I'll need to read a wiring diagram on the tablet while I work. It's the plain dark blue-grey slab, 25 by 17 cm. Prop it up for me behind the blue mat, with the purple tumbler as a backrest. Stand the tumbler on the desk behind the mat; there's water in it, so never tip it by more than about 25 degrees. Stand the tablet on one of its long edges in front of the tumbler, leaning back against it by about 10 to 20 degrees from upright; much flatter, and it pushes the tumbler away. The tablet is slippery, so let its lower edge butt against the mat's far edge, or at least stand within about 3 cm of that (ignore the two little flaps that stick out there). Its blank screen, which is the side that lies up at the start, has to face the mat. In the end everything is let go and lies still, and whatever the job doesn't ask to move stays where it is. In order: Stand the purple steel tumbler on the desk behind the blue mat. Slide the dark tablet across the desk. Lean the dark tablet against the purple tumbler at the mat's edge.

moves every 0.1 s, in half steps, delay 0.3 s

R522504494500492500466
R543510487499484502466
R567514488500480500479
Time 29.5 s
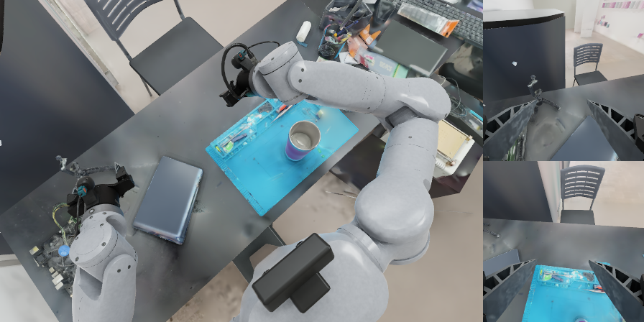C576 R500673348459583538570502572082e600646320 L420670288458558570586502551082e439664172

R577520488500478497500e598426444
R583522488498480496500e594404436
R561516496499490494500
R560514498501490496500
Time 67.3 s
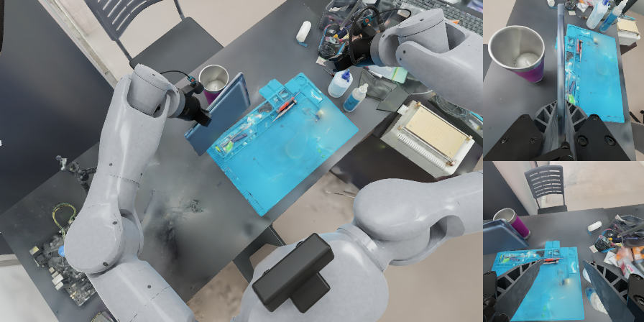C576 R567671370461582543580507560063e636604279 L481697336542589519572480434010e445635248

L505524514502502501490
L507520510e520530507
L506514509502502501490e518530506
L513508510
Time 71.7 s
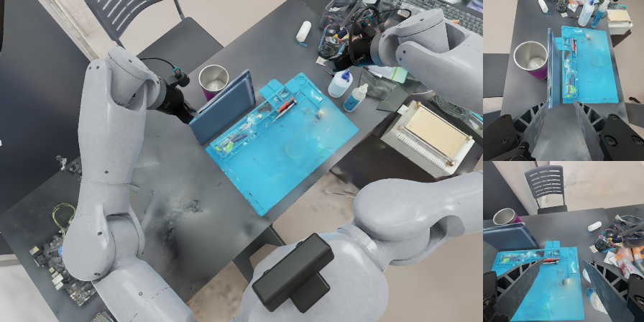C576 R567671370461582543580507560063e636604279 L473680333538591518565487425040e444636246

hold
hold
hold
hold
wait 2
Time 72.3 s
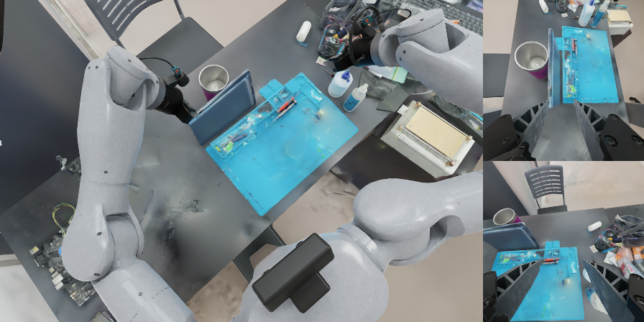C576 R567671370461582543580507560063e636604279 L472679333538591518565488425040e444636246

hold
hold
hold
hold
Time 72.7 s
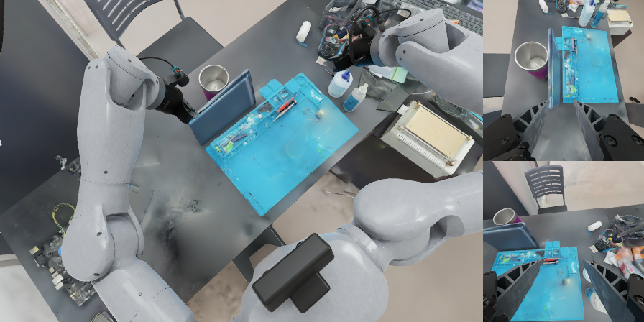C576 R567671370461582543580507560063e636604279 L472679333538591518565488425040e444636246

hold
hold
hold
hold
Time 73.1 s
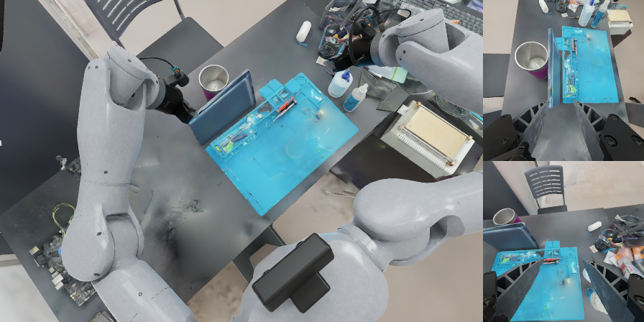C576 R567671370461582543580507560063e636604279 L472679333538591518565488425040e444636246

done
